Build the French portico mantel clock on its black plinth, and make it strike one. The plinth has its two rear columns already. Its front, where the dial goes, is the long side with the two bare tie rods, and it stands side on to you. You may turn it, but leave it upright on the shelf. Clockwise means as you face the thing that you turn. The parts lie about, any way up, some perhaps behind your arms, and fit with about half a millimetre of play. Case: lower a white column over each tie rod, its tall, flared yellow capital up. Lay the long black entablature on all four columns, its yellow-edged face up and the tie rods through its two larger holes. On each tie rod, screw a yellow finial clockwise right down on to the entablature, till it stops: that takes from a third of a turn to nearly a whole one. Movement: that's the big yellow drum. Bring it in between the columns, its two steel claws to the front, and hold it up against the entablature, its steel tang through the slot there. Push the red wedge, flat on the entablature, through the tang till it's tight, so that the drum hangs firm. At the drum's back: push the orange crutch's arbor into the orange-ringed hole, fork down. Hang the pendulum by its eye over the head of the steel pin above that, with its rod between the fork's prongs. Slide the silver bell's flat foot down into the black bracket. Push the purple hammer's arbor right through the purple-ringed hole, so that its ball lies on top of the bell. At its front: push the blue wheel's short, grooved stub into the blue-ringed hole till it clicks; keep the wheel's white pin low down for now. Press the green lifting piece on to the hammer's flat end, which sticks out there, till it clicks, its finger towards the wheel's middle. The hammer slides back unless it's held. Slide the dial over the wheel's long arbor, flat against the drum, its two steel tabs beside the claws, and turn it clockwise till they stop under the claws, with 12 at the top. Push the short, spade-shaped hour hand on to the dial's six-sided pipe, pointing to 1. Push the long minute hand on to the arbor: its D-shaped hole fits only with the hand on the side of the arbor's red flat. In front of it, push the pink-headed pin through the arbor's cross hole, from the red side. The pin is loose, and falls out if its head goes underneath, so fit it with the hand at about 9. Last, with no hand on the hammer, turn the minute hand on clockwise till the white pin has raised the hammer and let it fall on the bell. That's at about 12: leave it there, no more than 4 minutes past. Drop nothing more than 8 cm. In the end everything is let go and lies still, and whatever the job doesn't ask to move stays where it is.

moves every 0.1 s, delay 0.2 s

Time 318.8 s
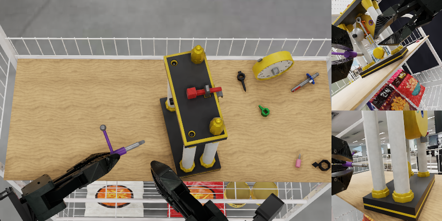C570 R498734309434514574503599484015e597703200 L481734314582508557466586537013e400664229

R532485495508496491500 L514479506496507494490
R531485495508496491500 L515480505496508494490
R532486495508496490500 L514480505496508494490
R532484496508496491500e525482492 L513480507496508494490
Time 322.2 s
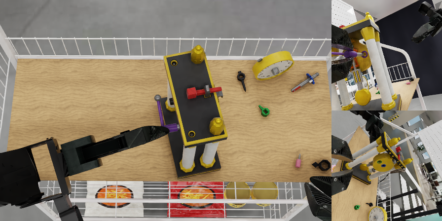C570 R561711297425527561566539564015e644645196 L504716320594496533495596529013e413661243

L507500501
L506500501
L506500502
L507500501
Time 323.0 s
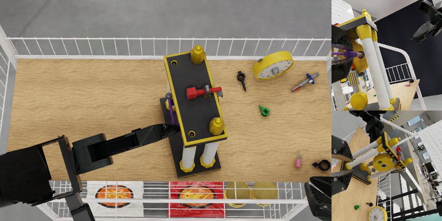C570 R561711297425527561566538564015e644645196 L509716321594495533495596529013e416662245

L507500501
L507500501
L506500501
L507500501
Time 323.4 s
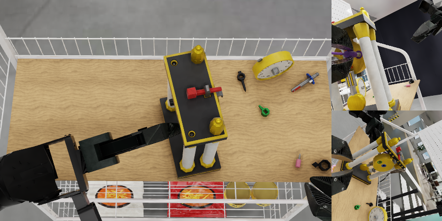C570 R561711297425527561566538564015e644645196 L511716322594496533495596529013e417663245

L506500501
L506500501
L507500501
L507500501
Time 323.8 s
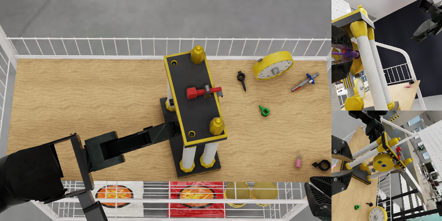C570 R561711297425527561566538564015e644645196 L514716322594496533495596529013e418663246

L505500501
L505500501
L500500500
L500500500
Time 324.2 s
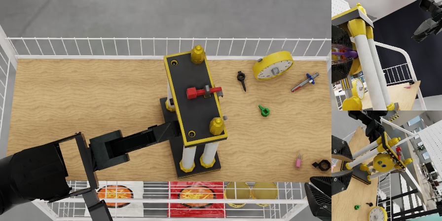C570 R561711297425527561566538564015e644645196 L515716323594495533495596529013e419663246

L499500500
hold
hold
hold
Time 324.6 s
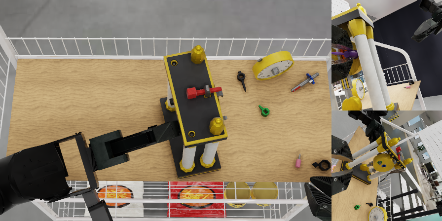C570 R561711297425527561566538564015e644646196 L515716323594495533495596529013e420664246

R502505510498507500506
R503510519495515501505
R500509521494516503500
R500509521494516502500
R501509522494516502500
R499508522495516502500
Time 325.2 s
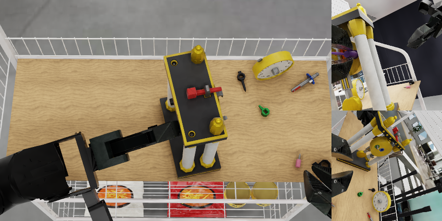C570 R563716304439532572578543546019e643653195 L515716323594495533495596529013e420664246

R500508522495516502500
R499509521494515503500
R500510522494516502500
R501510522494516502500
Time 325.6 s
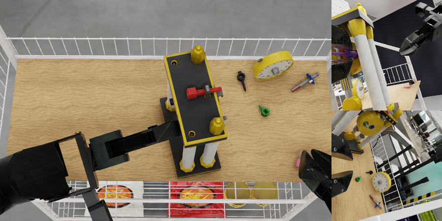C570 R564721314458538582585547522019e638665195 L515716323594496533495596529013e420664246

R500510522494516502500
R501510523494516502500
R500510522494516502500
R501510523494516502500e467531517
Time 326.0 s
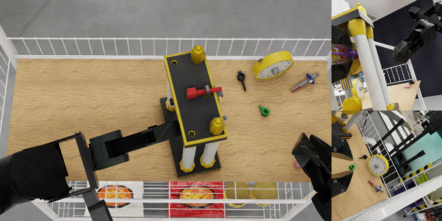C570 R566726323479546586587549495019e629679199 L515716323594496533495596529013e420664246

R500510523495516502500e464529519
R503510523495517501500
R502511523494517501500
R501511523494516502500
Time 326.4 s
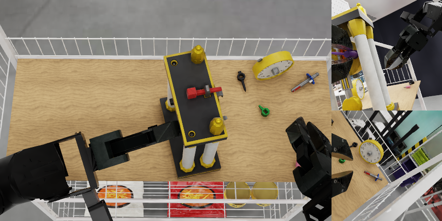C570 R567731332499554584582549470019e616690206 L515716323594496533495596529013e420664246

R501510523494516502500
R502511523494516501500
R501510522495515501500
R502510519495514501500
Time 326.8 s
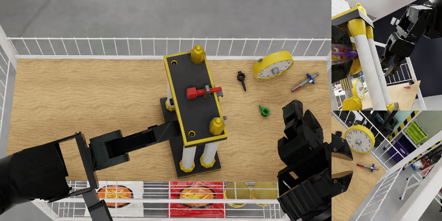C570 R568736341518561577570546446019e600696217 L515716323594496533495596529013e420664246

R501507514496510501500
R502506511498505501500
R503506509499503500500
R503505507
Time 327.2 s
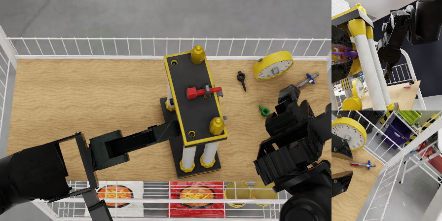C570 R569740347530566569559543432019e588696226 L515716323594496533495596529013e420663246

R501503507500501500500
R501503506499502501500
R500503506
R501503507e501493510
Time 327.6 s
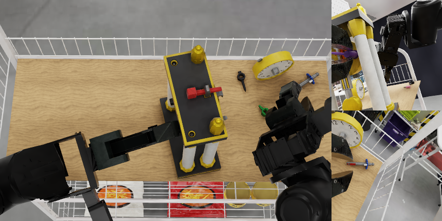C570 R570743350532567567558542430019e586695229 L515716323594496533495596529013e420663246

R501503505e503493509
R500499503
R498499501
hold
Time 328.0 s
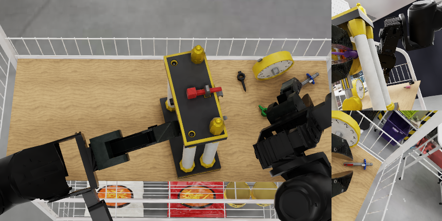C570 R571744352532567566556542429019e585694231 L515716323594496533495596529013e420663246

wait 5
R502506506
R505511512
R506513512
R506512511
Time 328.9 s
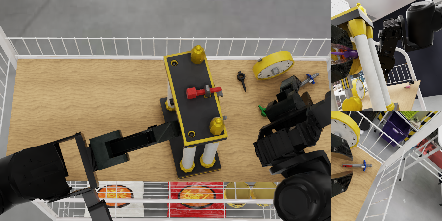C570 R571745354532567567557543430019e585693232 L515716323594496533495596529013e420663246

R505509508
R504507506
R502504504
R501503502e503494506
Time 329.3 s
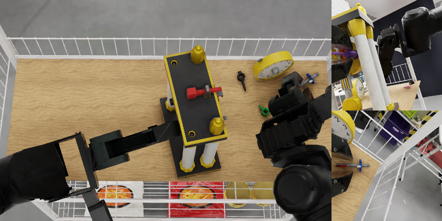C570 R573750358532567567557542429019e582691236 L515716323594496533495596529013e420663246

R500501502e504494506
R501500502
R499501501500500499486
R500501501500500499486
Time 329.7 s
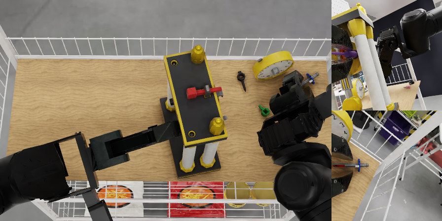C570 R574751359532568566556543429019e582690237 L515716323594496533495596529013e420663246

R499500501500500500491
hold
hold
hold
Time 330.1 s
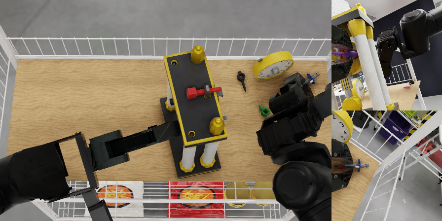C570 R574751359533567566557542429007e582689238 L515716323594496533495596529013e420663246

R498495499500500500505
R498491497
R497482495
R497477493
R497484497
R498495499
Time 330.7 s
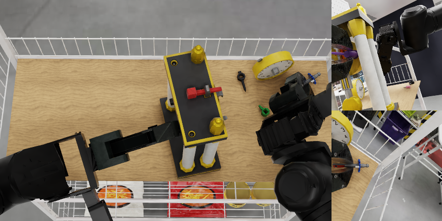C570 R573746357533568566556541429007e584690237 L515716323594496533495596529013e420663246

R500501498
hold
hold
hold
